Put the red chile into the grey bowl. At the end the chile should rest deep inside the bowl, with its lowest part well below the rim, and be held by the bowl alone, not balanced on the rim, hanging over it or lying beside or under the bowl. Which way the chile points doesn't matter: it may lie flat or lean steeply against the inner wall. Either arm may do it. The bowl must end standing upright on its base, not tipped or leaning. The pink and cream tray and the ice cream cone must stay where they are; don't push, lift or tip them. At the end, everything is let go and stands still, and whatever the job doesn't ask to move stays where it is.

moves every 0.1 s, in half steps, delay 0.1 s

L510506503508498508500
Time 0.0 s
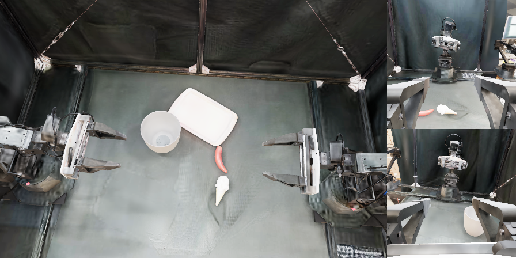C565 R541670311400496505494511401061 L460670313599495489512505599062

L520512507517496515500
L543522513534496530500
L559528520545496541500
L568536526551500549500
L568540526553504551500
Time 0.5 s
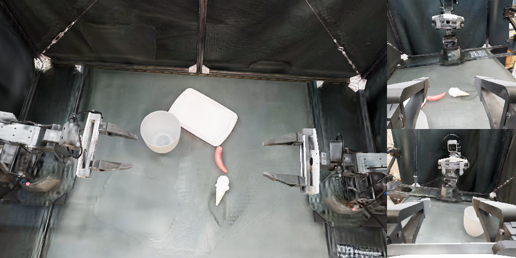C565 R541670311400496505494511401061 L468677316598519492511485598062

L568540524549510553500
L567542522545514555500
L567544522539516556500
L569542522539520554500
L570546524537526556500
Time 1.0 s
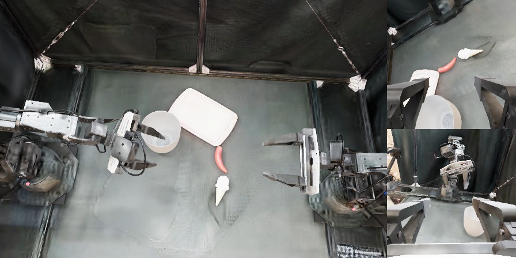C565 R541670311400496505494511401061 L481692321578563499535458584062

L572546524533530556500
L574550524529534554500
L574552524525536555500
L578556525519540553500
L582562525515542553500
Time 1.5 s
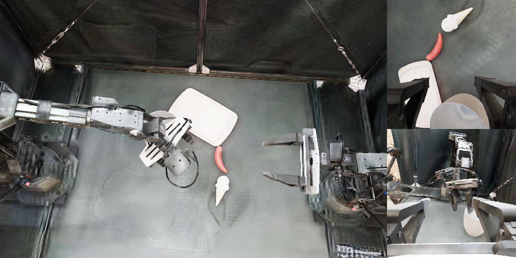C565 R541670311400496505494511401061 L496708327540592502574466558062

L588570529511544549500
L592574526507546548500
L586570525502540536500
L577560521500532526500
L559532514499520510500
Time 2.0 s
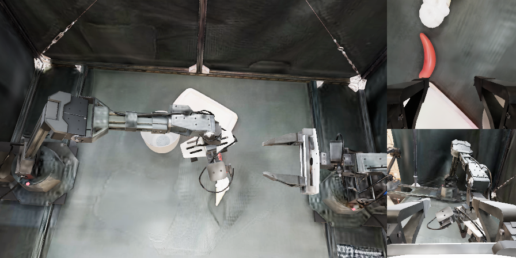C565 R541670311400496505494511401061 L512729333503600502596497529062

L541508508498510502500
L526482502500504494500
L518466499500502492500
L514460497500502492500
L514460497500502492500
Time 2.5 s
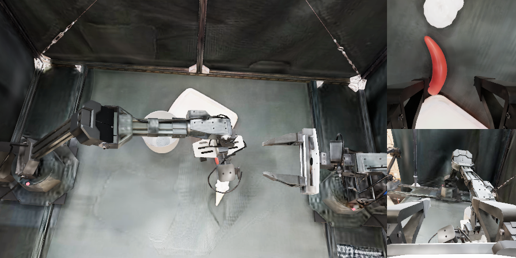C565 R541670311400496505494511401061 L518739335494600501598506521062

L512460497500502492500
L512460497500500492500
L510464497500500492500
L508468498500500492500
L506474500500500494500
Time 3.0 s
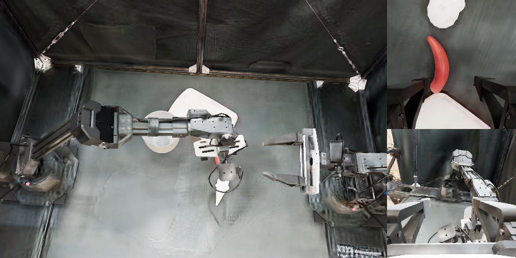C565 R541670311400496505494511401061 L519738335495600501598505520062

L504486500
L500496498
hold
hold
hold
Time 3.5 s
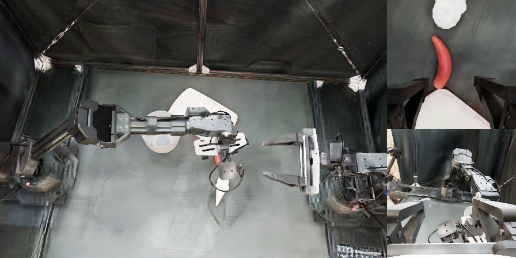C565 R541670311400496505494511401061 L520735335497600501598502520062

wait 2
L506514500
L512528499500502500500
L514544499
L512558499500504504500
L508556498500502504493
L502550498500500504493
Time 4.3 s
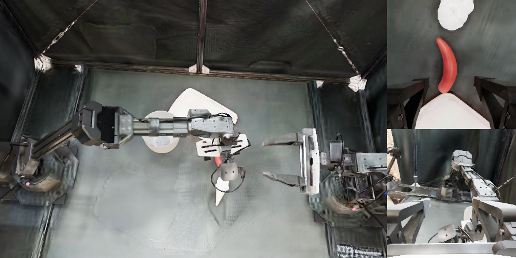C565 R541670311400497505494511401061 L522738335499600501598501519061

L500542498500500502492
L496540498
L492538498
L490532499500500506500
L490530499500500508500
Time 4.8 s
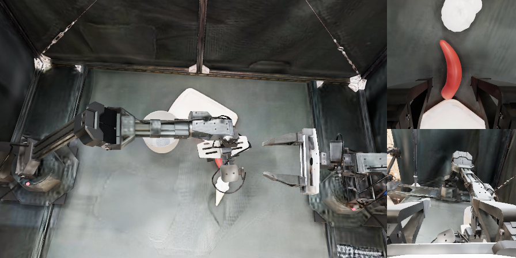C565 R541670311400497505494511401061 L524741335501600501598499519053

L490530499500500508500
L492528496500500506500
L494524498
L496518498
L494514498
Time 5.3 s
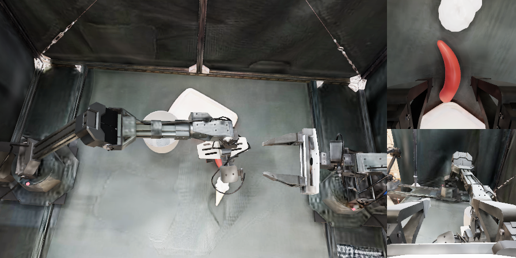C565 R541670311400497505494511401061 L523743336499600501598501519053

L496510498500500504460
L498504498500500502460
L500500498500500500461
L502500498500500500479
L502498498500500500480
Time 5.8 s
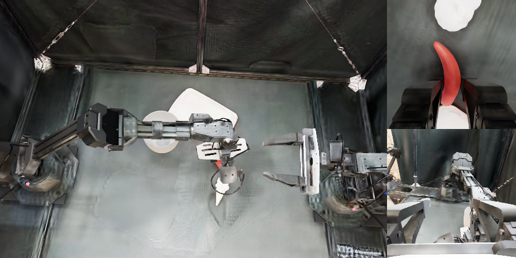C565 R541670311400497505494511401061 L522745336498600501598502519021

L500500498500500500480
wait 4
L500482498
L498466500
L488420505
L479380509
L455350521500500494490
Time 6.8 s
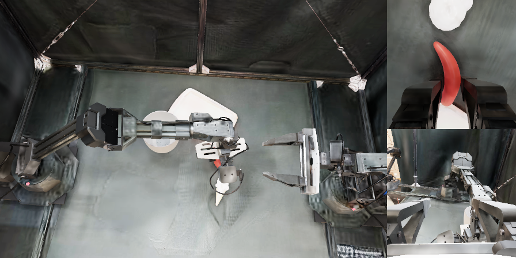C565 R541670311400497505494511401061 L520740335495600501598505519021

L434344532500500494490
L404368544
L385390553
L369426556
L359452557
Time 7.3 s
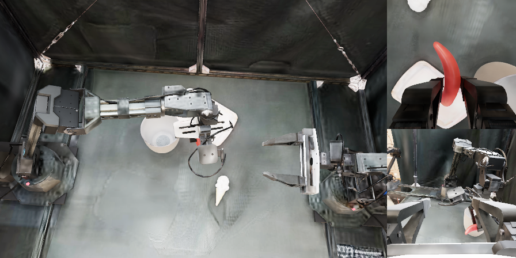C565 R541670311400497505494511401061 L503713341496600501598503518021

L367482552
L377502550
L410512536
L437512526
L467510514
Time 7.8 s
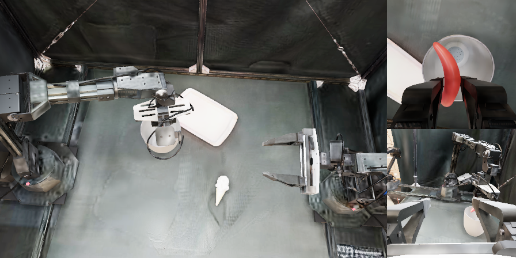C565 R541670311400497505494511401061 L478710350497600501598502518021

L483504509
L492502506
L494500506
L494500506
L494500506
L494502506
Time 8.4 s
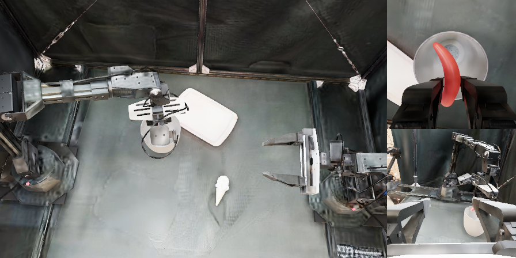C565 R541670311400497505494511401061 L476711350497600501598502518021

L496502504
hold
hold
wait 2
L498514502
L494530504
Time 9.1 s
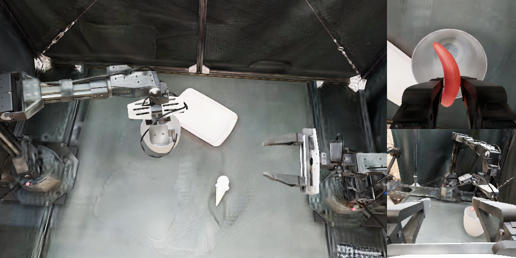C565 R541670311400497505494511401061 L475712351497600501598503518021

L494552504
L494568504
L498578502
L498584500
L498574500
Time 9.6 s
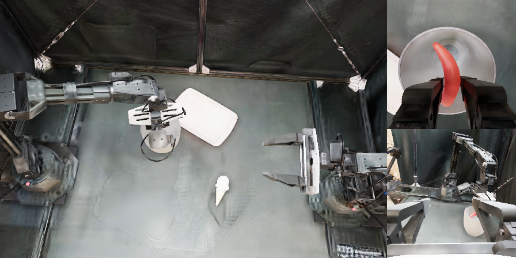C565 R541670311400497505494511401061 L475722352499600501598501518021

L498564500
L496550498
L496542498
L498532498
L498526500
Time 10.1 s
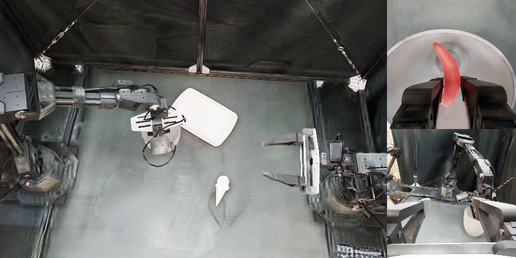C565 R541670311400497505494511401061 L475732352499600501598501518021

L496518498
L496514498
L496512498
L496512498
L496512498
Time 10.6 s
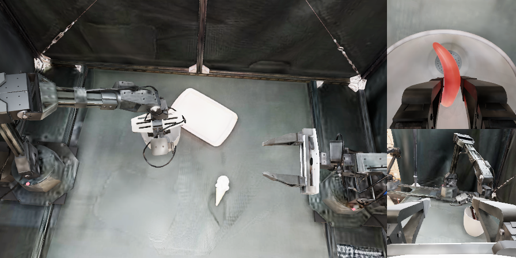C565 R541670311400497505494511401061 L475734352499600501598501518021

L498508498
L498506498
hold
hold
hold
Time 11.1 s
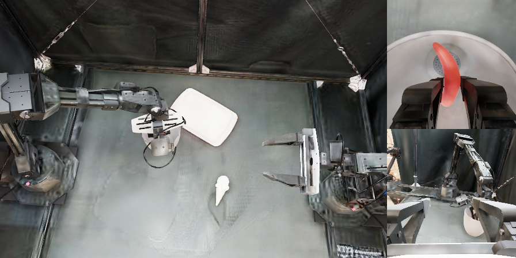C565 R541670311400497505494511401061 L474735352497600500598502518021

hold
L500500500500500500514
L500500500500500500513
L500500500500500500511
hold
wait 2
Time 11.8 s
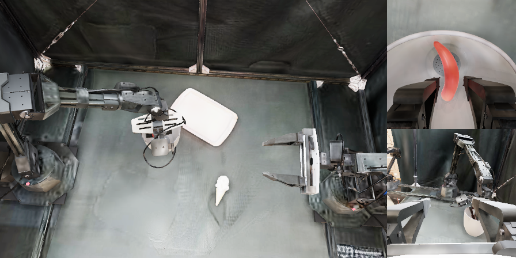C565 R541670311400497505494511401061 L474735352497600500598502518032

hold
L500484500
L500468500
L502426500
L508384502
L500358498502500494500
L486352493502500494500
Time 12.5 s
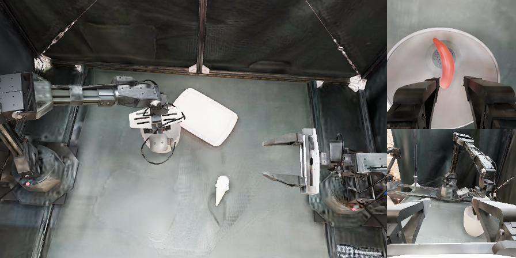C565 R541670311400497505494511401061 L473724352495600500598505518032

L451374483502500494500
L422398473
L424436473
L436466476
L465486484
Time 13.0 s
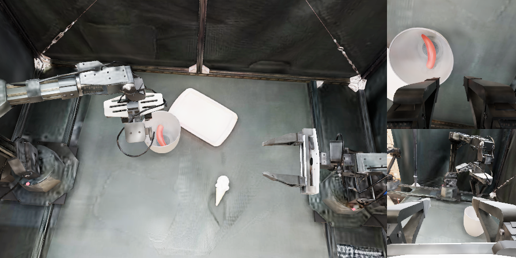C565 R541670311400497505494511401061 L461702348497600501598502519032

L487494491
L498498494
L500498494
L500498494
L502496494
L502498496
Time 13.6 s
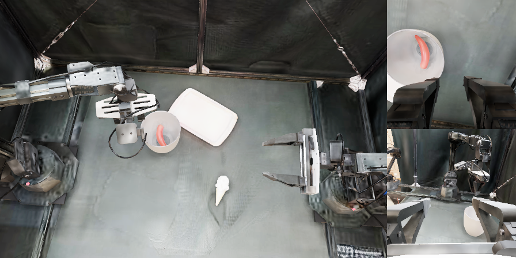C565 R541670311400497505494511401061 L458701347497600501598502519032

hold
hold
hold
hold
hold
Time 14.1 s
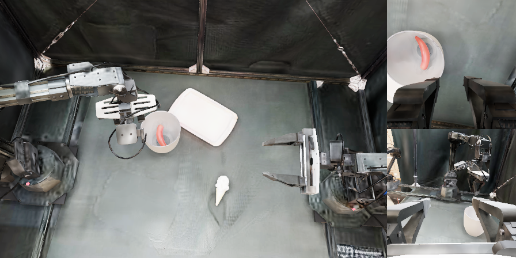C565 R541670311400497505494511401061 L458701347498600501598502518032

hold
hold
hold
hold
hold
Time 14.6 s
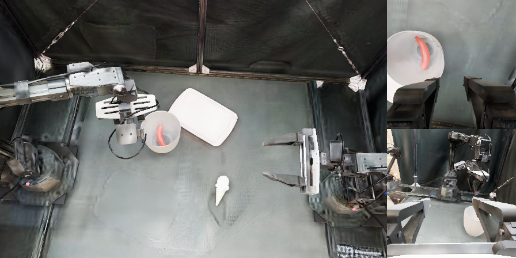C565 R541670311400497505494511401061 L458701347498600501598502518032

hold
hold
hold
hold
hold
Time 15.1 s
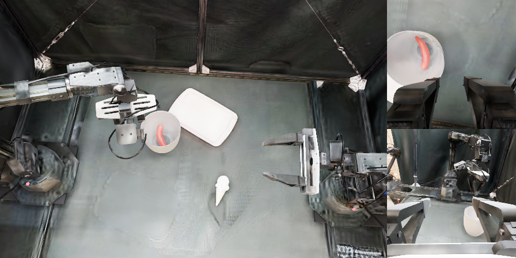C565 R541670311400497505494512401061 L458701347498600501598502518032

done
